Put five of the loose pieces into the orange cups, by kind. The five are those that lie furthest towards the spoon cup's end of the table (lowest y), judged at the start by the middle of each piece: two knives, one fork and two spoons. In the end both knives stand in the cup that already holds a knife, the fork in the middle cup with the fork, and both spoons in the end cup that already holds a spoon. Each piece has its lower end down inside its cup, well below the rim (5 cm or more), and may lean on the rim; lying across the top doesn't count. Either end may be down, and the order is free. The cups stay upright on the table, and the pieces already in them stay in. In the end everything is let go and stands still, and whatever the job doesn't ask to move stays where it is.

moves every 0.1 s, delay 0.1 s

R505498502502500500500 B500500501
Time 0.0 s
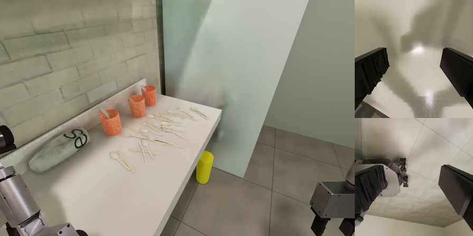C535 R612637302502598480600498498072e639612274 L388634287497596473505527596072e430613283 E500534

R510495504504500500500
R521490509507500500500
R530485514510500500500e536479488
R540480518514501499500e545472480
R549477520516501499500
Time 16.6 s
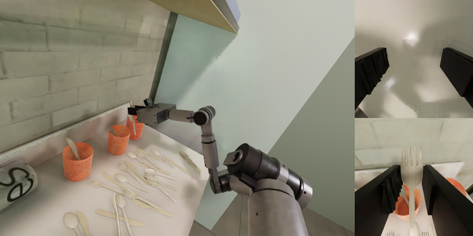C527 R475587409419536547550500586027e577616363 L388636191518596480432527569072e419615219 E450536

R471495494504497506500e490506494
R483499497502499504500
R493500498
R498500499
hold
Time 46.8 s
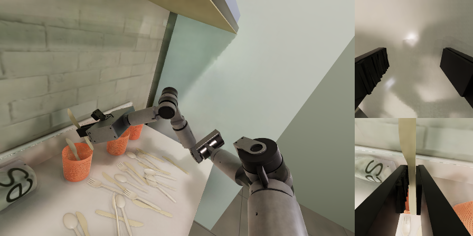C527 R447596367421559515518500598010e554599381 L388636191518596480432527568072e419615219 E450536

R486500492500498503500
R493500497
hold
hold
hold
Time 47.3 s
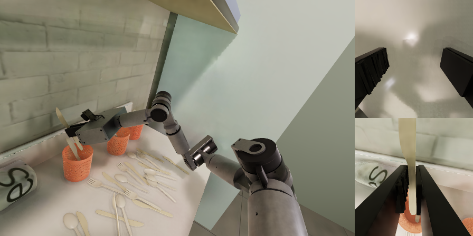C527 R440596364417555512515500599010e549605375 L388636191518596480432527568072e419615219 E450536

R501506500
R502512500
R504527499
R505538499e526524481
R506539499e524523480
R505535499
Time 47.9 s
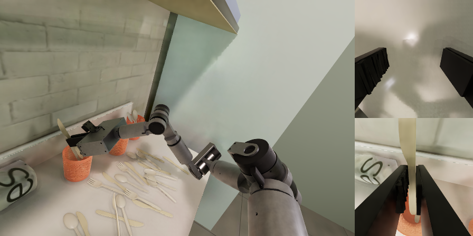C527 R441608364417554512514499599010e557611371 L388636191518596480432527568072e419615219 E450536

R504525499
R504517500
R502508500
R501502500
hold
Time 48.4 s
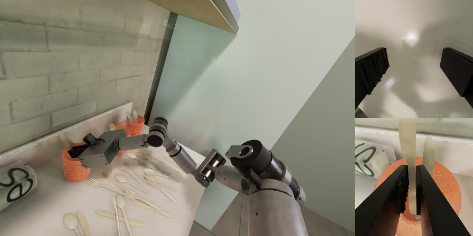C527 R443617364417555512515499599010e564615367 L388636191518596480432527568072e419615219 E450536

hold
R500500500499500500514
R500500500499500500512
hold
hold
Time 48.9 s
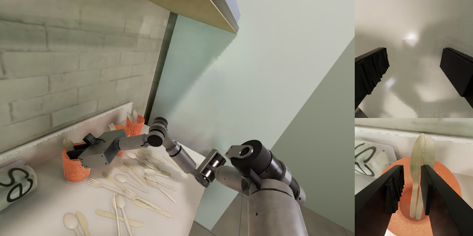C527 R443617364417555512515500599022e564615367 L388636191518596480432527568072e419615219 E450536

hold
hold
R503496500
R507492500
R514482501
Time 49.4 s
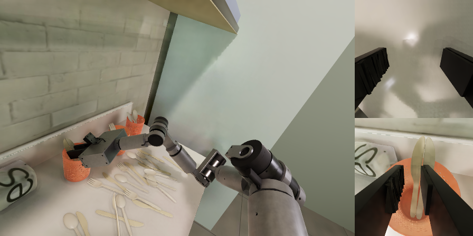C527 R444616363417555512514500599022e564614368 L388636191518596480432527568072e419615219 E450536

R520473502
R530468505500501500500
R539467509500502499500
R544488521499504495500
R546508529498507492500
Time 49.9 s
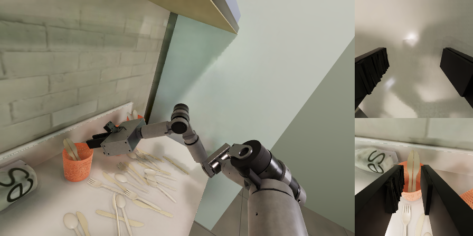C527 R459602367419556513517501599022e571607375 L388636191518596480432527568072e419615219 E450536

R547518531497508490500
R546521531497507490500
R548522529497508491500
R549523527497508491500e542491487
R551523525497507490500
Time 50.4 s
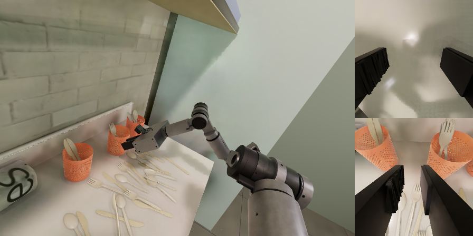C527 R485611383432570520531502595022e594599375 L388636191518596480432527568072e419615219 E450536

R551522523496507491500
R552522521497507492500
R553523519497507492500
R554523517496507492500
R554521516497507492500
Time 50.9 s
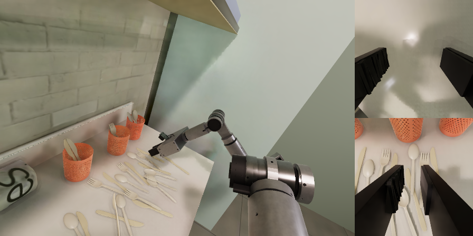C527 R513623395446581524543501590022e613597364 L388636191518596480432527568072e419615219 E450536

R552522516496506490500
R550524516495505489500
R540521515494503490500e508494496
R532519513494501490500e502492505
R520512509496500493500
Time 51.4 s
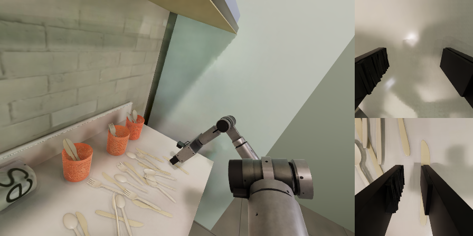C527 R539635403465592520550501586022e622594356 L388636191518596480432527568072e419615219 E450536

R512508505497500495500
R505504502
hold
hold
hold
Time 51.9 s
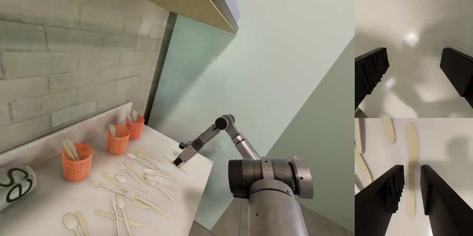C527 R543638405470594517550500586022e622591358 L388636191518596480432527568072e419615219 E450536

R500501500499500497500
R500502500497500495500
R499504500494500489500
R499506499491500484500
R498505501492499485500
R499506502493499486500
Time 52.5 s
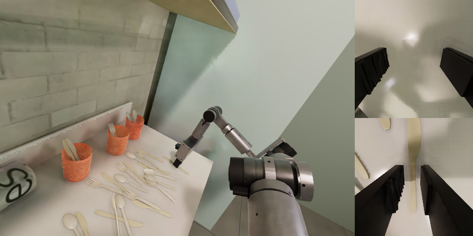C527 R543641404490599505550501586022e614584371 L388636191518596480432527568072e419615219 E450536

R498506501496499492500
R497507502
R499505500500500500495
R500500500500500500495
R500500500500500500495
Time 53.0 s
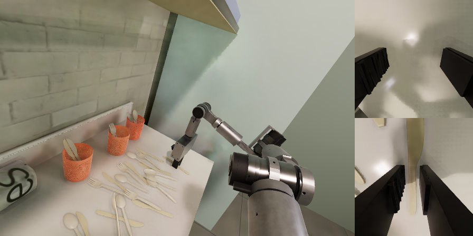C527 R543643405500600500550500587019e608580379 L388636191518596480432527568072e419615219 E450536

R500500500500500500495
R500500500500500500495
R500500500500500500495
R500500500500500500495
R500500500500500500495
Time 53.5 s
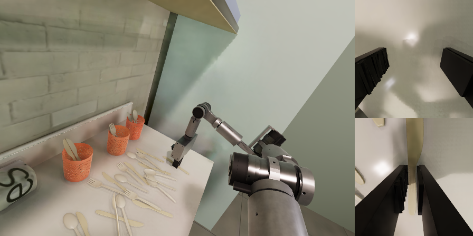C527 R543643405500600500550500587011e608580379 L388636191518596480432527568072e419615219 E450536

R500500500500500500495
R500501500500500500495
R500500500500500500495
R500496500500500500508
R500494500
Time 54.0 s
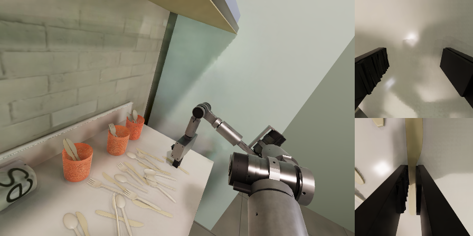C527 R543643405500600500550500587009e608579379 L388636191518596480432527568072e419615219 E450536

R500488500
R500483500
R500486501
R500491500
R500496500
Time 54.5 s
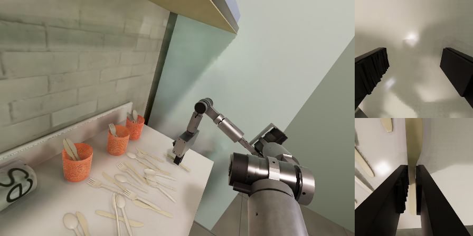C527 R543637405499600500550500587010e608577380 L388636191518596480432527568072e419615219 E450536

hold
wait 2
R495497498500500501500
R490495496501499502500
R478491492502498506500
R468487488503497509500
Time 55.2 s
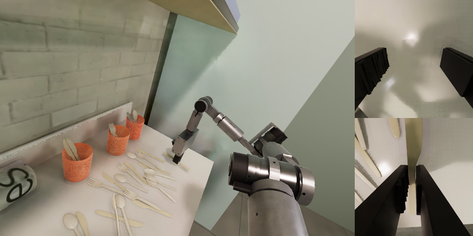C527 R541635404498600501549500587010e607577380 L388636191518596480432527568072e419615219 E450536

R457482484504495511500
R450478480505495513500
R447476480506495514500
R447476480506494515500e475515506
R446475480505494515500e471518506
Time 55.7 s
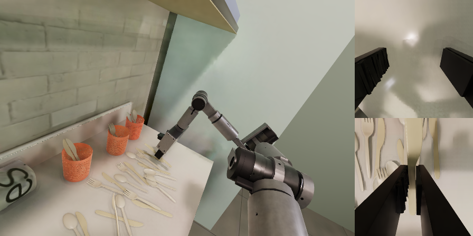C527 R514624393473596509541503591010e598581384 L388636191518596480432527568072e419615219 E450536

R446476479505495514500
R446475479506494515500
R445475479505494515500
R446475479505495514500
R446475478505494514500
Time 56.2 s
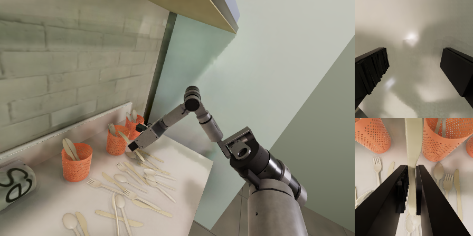C527 R486611382448584514530504595010e580590385 L388636191518596480432527568072e419615219 E450536

R446475478505494515500
R447475478505495515500
R447478478505495514500e456523484
R446481478504494514500e457525478
R453488479502495511500
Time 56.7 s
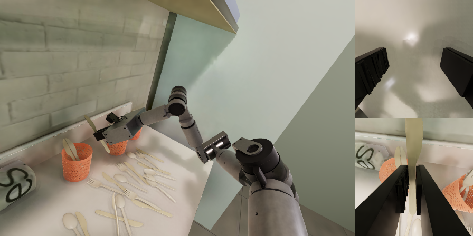C527 R456599371425565515520500598010e559599381 L388636191518596480432527568072e419615219 E450536

R462494483502496508500
R474496488501497506500
R485499493500498503500e488514484
R494500497e491511487
R499500498
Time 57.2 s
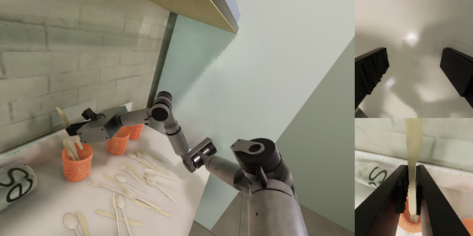C527 R441595365417554512514499599010e548606373 L388636191518596480432527568072e419615219 E450536

hold
hold
R501507500
R502513500
R504528499
R505540499e528523482
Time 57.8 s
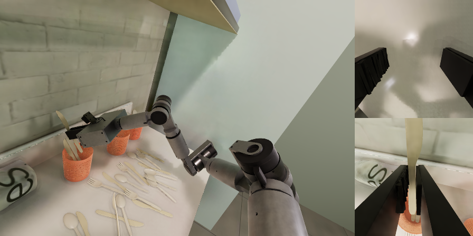C527 R441600364417554511514500599010e551609371 L388636191518596480432527568072e419615219 E450536

R506540500e526521481
R506535499
R505525499
R503517499
R501508500
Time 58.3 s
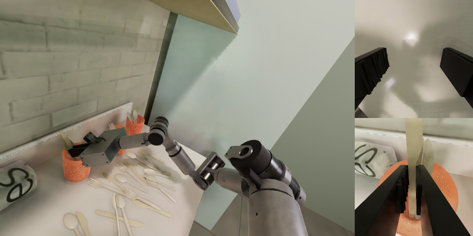C527 R443617364417555512514500599010e563617365 L388636191518596480432527568072e419615219 E450536

R501502500
hold
hold
R500500500500501501514
R500500501500501501508
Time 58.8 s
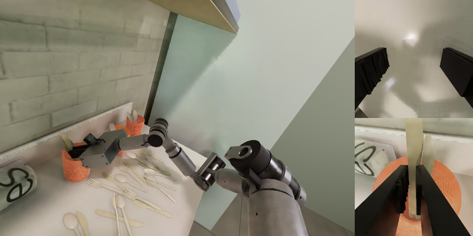C527 R443618364417555512514500599015e564617364 L388636191518596480432527568072e419615219 E450536

hold
hold
hold
hold
R503495499
R506490499
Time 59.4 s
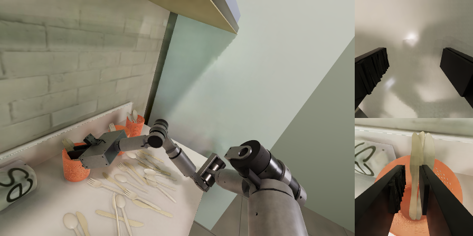C527 R443618364417554512514500599018e564617364 L388636191518596480432527568072e419615219 E450536

R513478499
R519468498
R519465498501500500540
R519465498501500500540
R513473499500500501527
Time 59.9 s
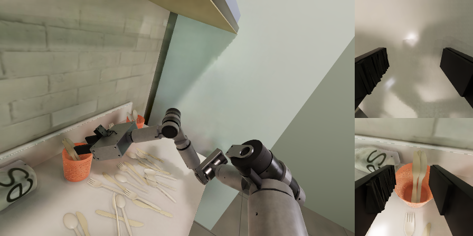C527 R451606362417555512514500599045e563613369 L388636191518596480432527568072e419615219 E450536

R508484500500500501514
R504493499
R500498500
hold
hold
